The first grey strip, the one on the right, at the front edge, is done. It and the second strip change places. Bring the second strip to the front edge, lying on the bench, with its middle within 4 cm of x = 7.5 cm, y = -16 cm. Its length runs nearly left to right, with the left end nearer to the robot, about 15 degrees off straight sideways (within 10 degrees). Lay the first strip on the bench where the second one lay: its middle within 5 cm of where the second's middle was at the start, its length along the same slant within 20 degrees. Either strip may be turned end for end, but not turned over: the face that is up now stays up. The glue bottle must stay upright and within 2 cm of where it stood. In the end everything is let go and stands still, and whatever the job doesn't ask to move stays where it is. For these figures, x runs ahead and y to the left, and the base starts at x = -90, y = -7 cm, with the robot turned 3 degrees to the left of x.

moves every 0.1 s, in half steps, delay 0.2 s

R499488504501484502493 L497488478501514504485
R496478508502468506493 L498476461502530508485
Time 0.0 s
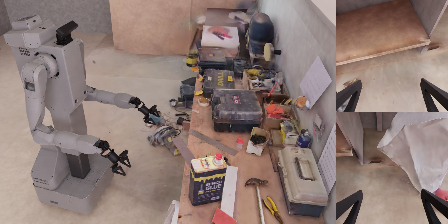C534 R433851599570565470472487405089e292815649 L478851734575564481466513407090e334815778 E500538

R492468494498462507495 L502464455504536507492
R491464484496464508500 L514454472506530504500
R494464489497462509500 L513456468506528504500
R499464496497462509500 L505462456506530506500
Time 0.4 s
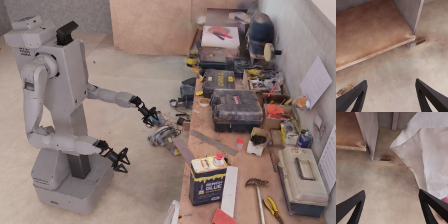C534 R432847602572568489495489401082e289812637 L475847723565568467446511417074e340814784 E500538

R499464498497462509500 L505464458507528508500
R498464492494462508500 L507460462508526506500
R497464490494462508500 L512458467508520506500
R498464492494464508500 L512458465508518506500
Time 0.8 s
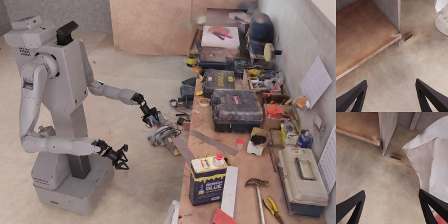C534 R432839605567574511527491404082e289803615 L473840711551574456427510432074e354810791 E500538

R498464494493464511500 L510458459508514506500
R499464492493462511500 L508462460506514504500
R500472487494478506500e516460440 L508470480506506504500e633408612
R502466480490480503500e517466442 L508470480508502506500e665384631
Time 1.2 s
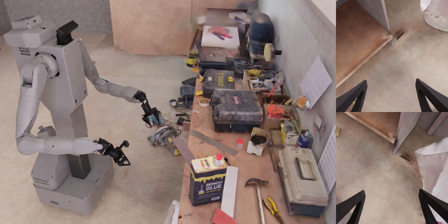C534 R432834608556578527551492415082e292794600 L472834700543577453420509441074e366805795 E500538

R498474492492470507500 L510468486513498508500e686360626
R493476504493462511500 L518456484518498509500e696342598
R502464487488466508500 L520448477520496510500e697334568
R505460484488466508500 L515448470521496514500e695330542
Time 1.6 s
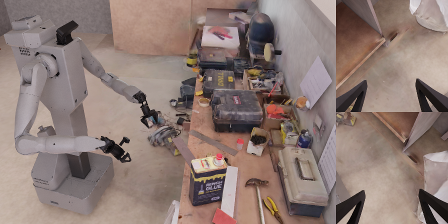C534 R430831611546582535567494426082e297787591 L471832693540578452417508444074e378797801 E500538

R504460486488464508500 L511448463525494517500e692326519
R503464491485464507500 L509448457527494518500e692318500
R502468493485466507500 L512442452530492520500e694308481
R503466495485466507500 L515438449532490519500e692300464
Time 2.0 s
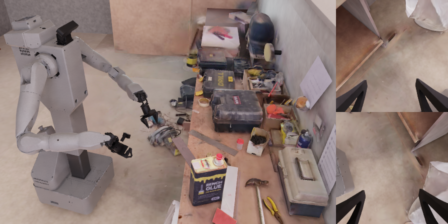C534 R431822611530587538585493449082e306777582 L469826684536580453416506446074e395785803 E500538

R504464492485466507500 L515434444532490521500e689296447
R504466494483466506500 L516430440535488522500e681294430
R503466495483466506500 L516426434535486522500e676292413
R501468497483466506500 L519420429537482524500e668292397
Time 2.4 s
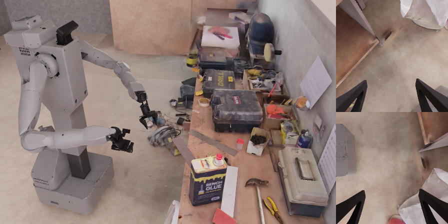C534 R430816612515592535596495472082e315771579 L468823677531584456416504447074e407775800 E500538

R501468496482466504500 L519416422537480524500e657294381
R503468497480466502500 L517410417537478524500e646300368
R502468499480466502500e534458481 L516406413537476524500e634306357
R501468504481466500500e531454479 L517404410538472526500e621312349
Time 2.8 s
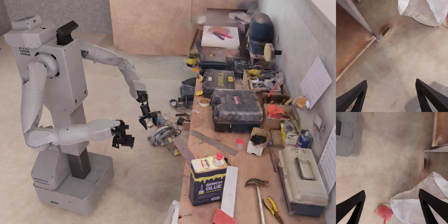C534 R430811612506596526600496493082e321767577 L467820671527588461417501445074e417765793 E500538

R502462499479464501500 L516400408537470524500e608318341
R501458491479466499500 L515398405535468524500e593324335
R504462494478468497500 L514398401533466525500e580328333
R501470502478468497500e519454481 L511398400531462524500e559362338
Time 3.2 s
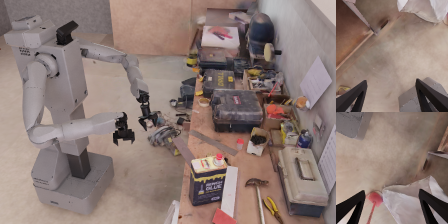C534 R430806614499599514598498518082e327760575 L467815662521593471421499439074e426752781 E500538

R496476506478466497500e515436480 L513402399521466518500e538382351
R499474496486478496500 L511416418514474512500e520402382
R505472484494494496500 L505438444511482509500e505424418
R503484482 L503466478506492504500
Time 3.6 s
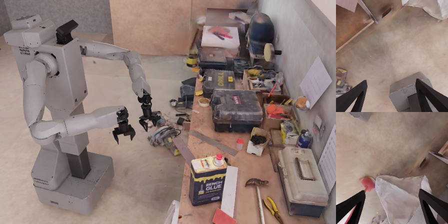C534 R430802617500600501592500539082e330752573 L468803648514598486433499425074e433737763 E500538

R494492487e496468493 L502490506
R492496494 L506498513e501496510
R492502496 L507494508e504504511
R497506497e499500492 L506492504e504506511
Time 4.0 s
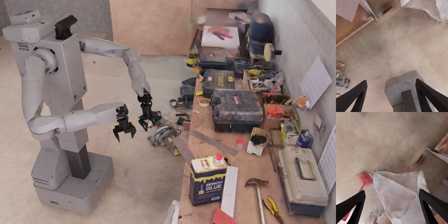C534 R431798615501600500593499538082e330746573 L467801646513599489435500424074e433730756 E500538

R497506497e501504491 L506494504e504508511
R498500494e502508493 L505496503e504510511
R503494495e503512495 L503498503e504510511
R504496499e503512497 Le503510509
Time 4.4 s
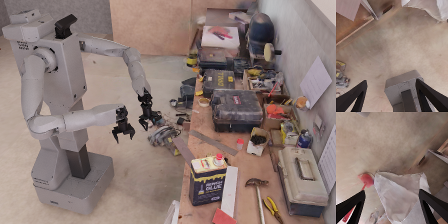C534 R429801615500600500592500539082e330745573 L468801647513599489435500424074e433730756 E500538

Re503512497 Le505510509
Re503512497 Le504510507
Re503512497 Le504510507
Re503512497 Le504510507
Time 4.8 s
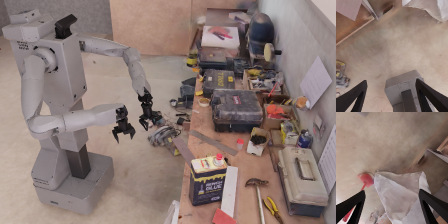C534 R430800614501600500592499538082e330745572 L468801647513599489435500424074e433730756 E500541

E500572
E500572
E500530
hold
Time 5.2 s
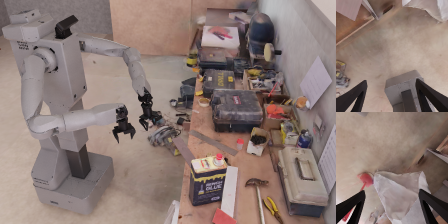C534 R430800614501600500592499538082e330745572 L468801647513599489435500424074e433730756 E500548

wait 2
B505501501
B509502500
B514503500
B518504500
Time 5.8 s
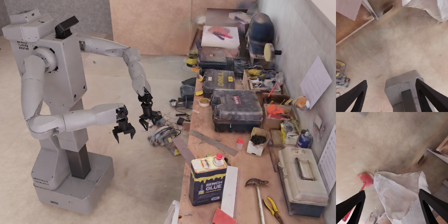C534 R430800614501600500592499538082e331745572 L468801647513599489435500424074e434730756 E500552

B519505500
B520506500
B519506500
B519506500
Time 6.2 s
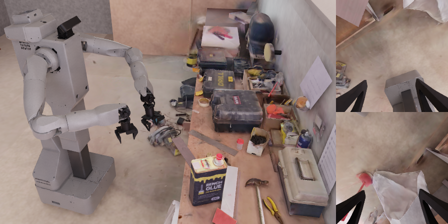C534 R435800614501600500592499538082e335745572 L473801646513599489435500424074e438730755 E500552

B519506500
B519506500
B520506500
B520506500
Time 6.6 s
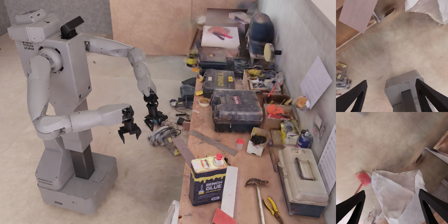C534 R440800613501600500592499538082e340745571 L478801646513599489435500424074e443730755 E500552

B520505500
B519505500
B519505500
B519506500
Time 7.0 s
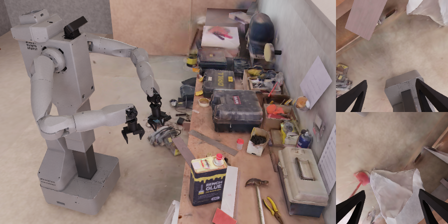C534 R446800613501600500592499538082e345745571 L484801645513599489435500424074e448730754 E500552

B519506500
B519506500
B519506500
B519506500
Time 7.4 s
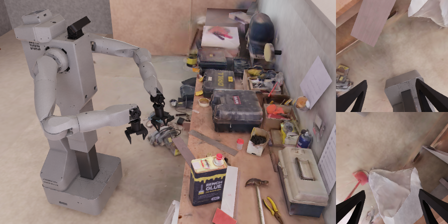C534 R450800612501600500592499538082e350745570 L488801645513599489435500424074e453730754 E500552

B520506500
B520506500
B520506500
B519506500
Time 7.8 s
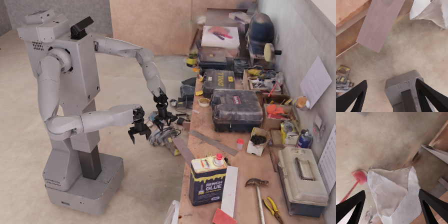C534 R455800612501600500592499538082e355745570 L493801644513599489435500424074e458730753 E500552

B519506500
B519506500
B519505500
B520505500
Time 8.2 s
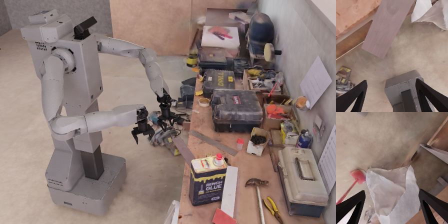C534 R460800611501600500592499538082e360745569 L498801644513599489435500424074e463730753 E500552

B520505500
B520506500
B519506500
B519506500
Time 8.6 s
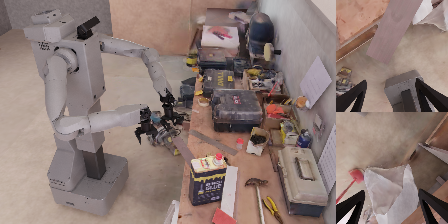C534 R466800611501600500592499538082e365745569 L504801643513599489435500424074e468730752 E500552

B519506500
B519506500
B519506500
B519506500
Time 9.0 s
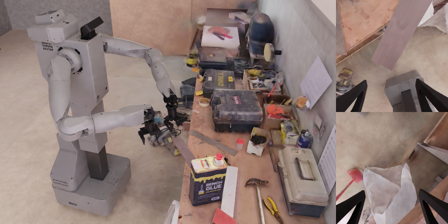C534 R471800610501600500592499538082e370745568 L509801643513599489435500424074e473730752 E500552

B519506500
B520506500
B520506500
B520506500
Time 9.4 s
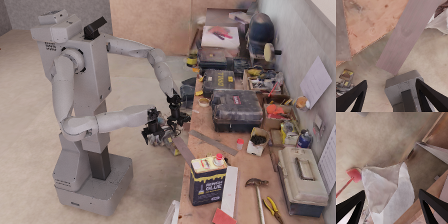C534 R476800610501600500592499538082e376745568 L514801642513599489435500424074e478730752 E500552

B520505500
B519505500
B519505500
B519506500
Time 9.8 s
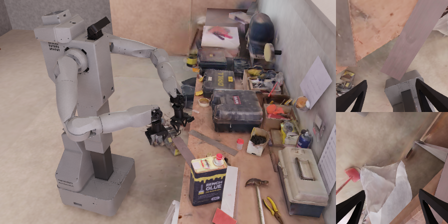C534 R480800609501600500592499538082e380745568 L518801642513599489435500424074e483730751 E500552

B519506500
B519506500
B519506500
B519506500
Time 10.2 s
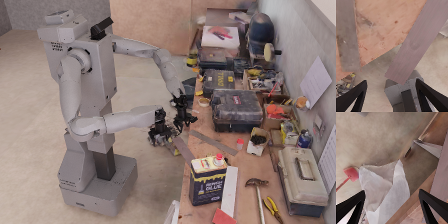C534 R485800609501600500592499538082e385745567 L523801642513599489435500424074e488730751 E500552

B520506500
B520506500
B520506500
B520506500
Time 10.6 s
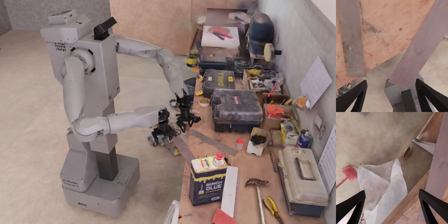C534 R491800609501600500592499538082e391745567 L529801641513599489435500424074e494730750 E500552

B519506500
B519505500
B519505500
B519505500
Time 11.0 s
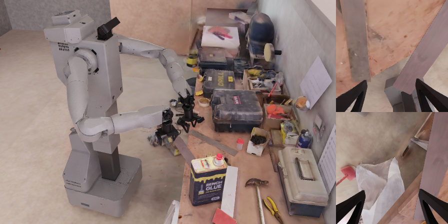C534 R496800608501600500592499538082e396745566 L534801641513599489435500424074e499730750 E500552

B519506500
B519506500
B519506500
B520506500
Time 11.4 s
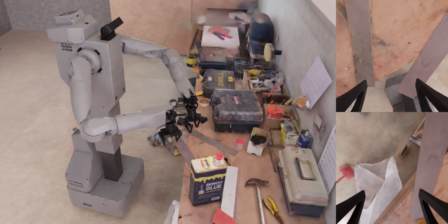C534 R501800608501600500592499538082e401745566 L539801640513599489435500424074e504730749 E500552

B520506500
B520506500
B519506500
B519506500
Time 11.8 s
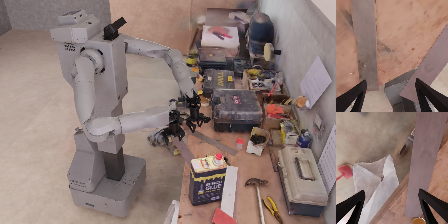C534 R505800607501600500592499538082e405745565 L543801640513599489435500424074e508730749 E500552

B519506500
B519506500
B519506500
B519505500
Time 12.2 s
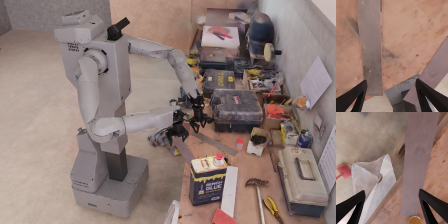C534 R510800607501600500592499538082e410745565 L548801639513599489435500424074e513730748 E500552

B519505500
B520505501
B520506500
B520506500
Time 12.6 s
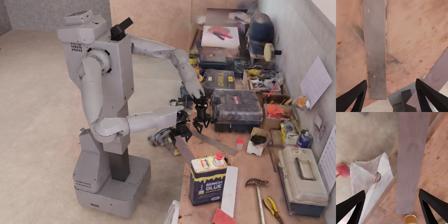C534 R515800606501600500592499538082e415745564 L553801639513599489435500424074e518730748 E500552

B520506500
B519506500
B519506500
B519506500
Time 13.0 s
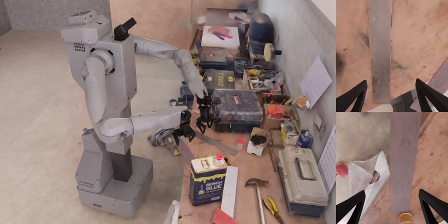C534 R521800606501600500592499538082e421745564 L559801638513599489435500424074e524730747 E500552

B519506500
B519506500
B519506500
B519506500
